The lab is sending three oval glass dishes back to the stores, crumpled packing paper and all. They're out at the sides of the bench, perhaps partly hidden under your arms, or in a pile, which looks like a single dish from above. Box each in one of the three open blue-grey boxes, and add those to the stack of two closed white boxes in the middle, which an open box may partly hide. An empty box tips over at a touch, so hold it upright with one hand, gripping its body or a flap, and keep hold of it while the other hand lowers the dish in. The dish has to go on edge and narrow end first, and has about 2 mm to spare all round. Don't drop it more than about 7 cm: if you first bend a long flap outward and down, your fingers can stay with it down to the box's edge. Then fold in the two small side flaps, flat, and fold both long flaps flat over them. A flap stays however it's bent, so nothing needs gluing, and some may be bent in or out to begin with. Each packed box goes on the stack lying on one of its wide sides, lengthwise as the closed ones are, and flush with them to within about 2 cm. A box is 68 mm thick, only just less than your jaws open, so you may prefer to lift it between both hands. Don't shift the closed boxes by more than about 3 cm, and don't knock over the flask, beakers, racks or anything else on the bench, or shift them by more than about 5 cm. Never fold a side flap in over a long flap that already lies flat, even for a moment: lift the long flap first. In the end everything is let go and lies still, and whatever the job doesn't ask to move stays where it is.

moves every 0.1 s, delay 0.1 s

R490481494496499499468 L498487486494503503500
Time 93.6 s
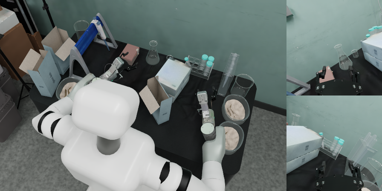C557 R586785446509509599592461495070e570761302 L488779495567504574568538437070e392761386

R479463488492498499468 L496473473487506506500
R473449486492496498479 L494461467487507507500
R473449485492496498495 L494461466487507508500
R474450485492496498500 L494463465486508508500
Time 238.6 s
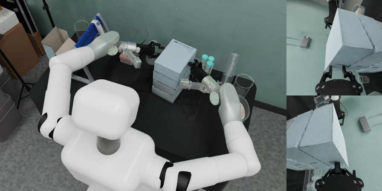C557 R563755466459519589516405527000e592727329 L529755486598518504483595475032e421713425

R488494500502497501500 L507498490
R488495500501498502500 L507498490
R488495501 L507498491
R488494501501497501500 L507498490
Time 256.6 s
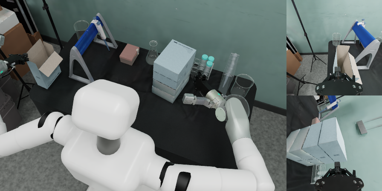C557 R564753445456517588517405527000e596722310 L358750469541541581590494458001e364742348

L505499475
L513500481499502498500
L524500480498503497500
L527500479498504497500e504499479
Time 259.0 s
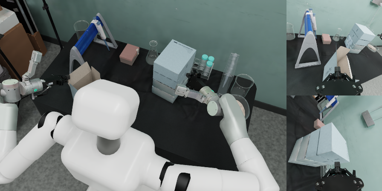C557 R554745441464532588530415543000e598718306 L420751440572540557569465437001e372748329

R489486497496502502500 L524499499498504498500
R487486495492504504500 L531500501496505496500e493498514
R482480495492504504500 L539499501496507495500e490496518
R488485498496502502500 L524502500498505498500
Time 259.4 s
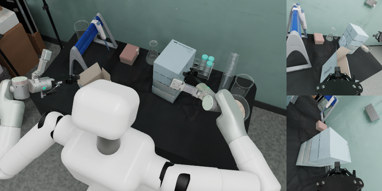C557 R551741440468539586537422550000e598716307 L431751441577539551564459435001e372749333

R486486497496502503500 L525501499498504498500
R485487495492504504500 L532501499497504497500
R479482495492504504500 L539500498496506496500e492496519
R486486498496502503500 L524499499498504498500e487487512
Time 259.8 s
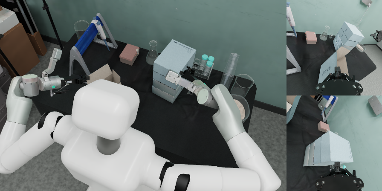C557 R546736438471547583545429555000e598715311 L444751441582537544557453433001e370750340

R485489498496501503500 L523502496498504499500
R485491496492504504500 L531503495496504498500
R480487495491504504500 L537501494496504497500
R479487495492504504500 L537500494497504496500e494494517
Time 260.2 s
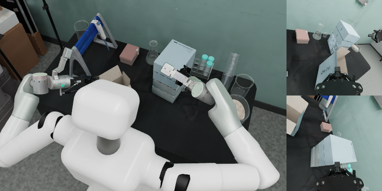C557 R541735436473554579551438560000e598714316 L454752439584537539554448433001e368749345

R479489495492504505500 L538500492497504496500e491490517
R479491495492504505500 L535505490496503499500
R480493496492504504500 L536502489497503498500
R479495495491504505500 L537500488497503497500
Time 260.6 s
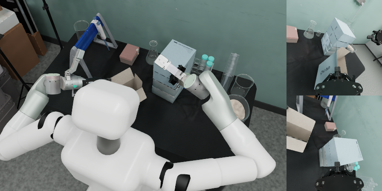C557 R534733433475563573560451563000e596713324 L468753437587535535549443435001e368749352

R480496495491504505500 L535500488497502497500e501501517
R480498496491504505500 L535500489497502497500e502502518
R479501496491504505500 L536502488496503497500
R482501496492504504500 L534500489497503497500
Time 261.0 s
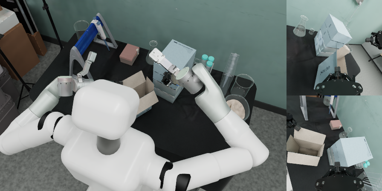C557 R526734430474572565568466565000e594710333 L482754433589534531546437437001e370751358

R483503495490506503500 L525503492496502496500
R479505494488507505500 L518507495495501495500
R486502497493504502500 L509506499497500497500
R488501498494503502500e494479509 L501505503498500498500
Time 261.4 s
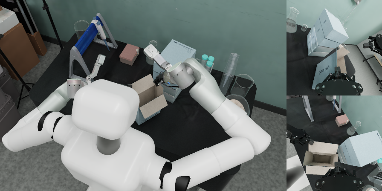C557 R520736428474579556575479563000e592700338 L490757430591531528542432440001e373754361

R485504495491505504500e493475509 L497505506498500498500
R486503497492505503500 L496507507
R492501499496502501500 L498504503
R493501499497502501500 L498503503
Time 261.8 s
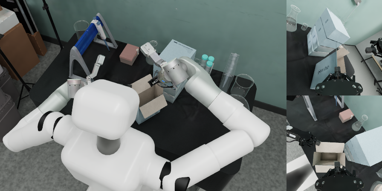C557 R515738426474583549579490560000e589692341 L489758432591530527540430441001e373754361

R491502498496502502500e494475501 L497503504
R491502498496502502500e493471500 L497504504
R496500499497502500500 L497503504
R495500500497502501500 L497503504
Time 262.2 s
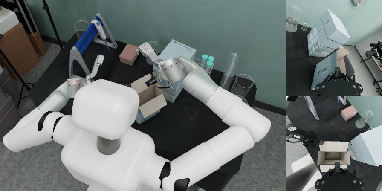C557 R512739424472585544582497557000e587685342 L488759434592529527540430441001e373754362

R493501499497502502500 L496504505
R493501499497502501500e492480501 L496504505
R495501499e493481500 L497504503
R500498501 L498503502
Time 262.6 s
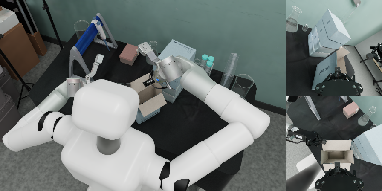C557 R510740424472587541583501555000e586682342 L487759435592529527539430441001e373754362

L498503502
L498503501
L498503501
L499503501
L499503501
L499503500
L499503500
L499502500
L499502500
L500503500
L500502500
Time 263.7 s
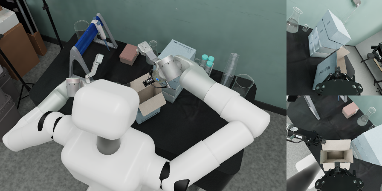C557 R510740424472587542583500556000e586682341 L487759435592529527540430441001e373754362

L500502500
L500502500
L500502500
R514506498499497498535 L500502500
R528511496499493497535 L500502500
R535513496498493497527 L500502500
R523509497498497499508e506498488 L500502500
R522509498498497499500e503490487 L500502500
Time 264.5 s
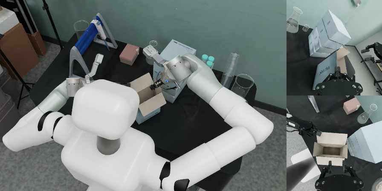C557 R519744422471589537577499563034e589685338 L487759435592529527540430441001e373754362

R533510497499494495500 L500502500
R538512497499494496500 L500502500
R523508497499497498500 L500502500
R524508497499497498500e500486489 L500502500
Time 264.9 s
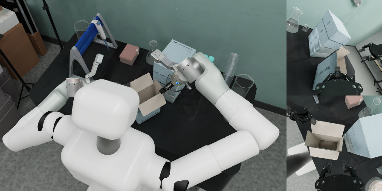C557 R531749421473591532570496571034e590682333 L487759435592529527540430441001e373754362

R530511496499494497500e499483487 L500502500
R540512497499494495500 L500502500
R525506499500496497500
R524507498499497497500
